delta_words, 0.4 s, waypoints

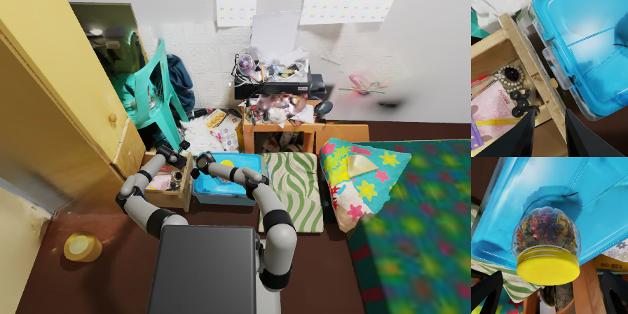R -108 1168 680, 30 93 20, -55 0 83, 89. L -285 1168 710, 20 93 32, 84 1 -54, 27. Camera 1327, 0 84 54, 100 0 0

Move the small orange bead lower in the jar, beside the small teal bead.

R right 6 up 8 near 1 cw 1 open 1 L right 0 tipnear 1
